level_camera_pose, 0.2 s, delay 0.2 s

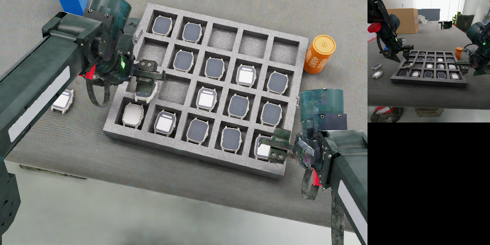R 220 753 220, 8 95 29, -97 0 26, 52. L -99 723 355, 22 96 19, -95 17 25, 52. Camera 803, 0 94 35, 100 0 0
R555688305508595529403500526052 L475681339522596519405517525052

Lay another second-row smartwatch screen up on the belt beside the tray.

R555689306508595529403500525051 L477681340528595515406523525052
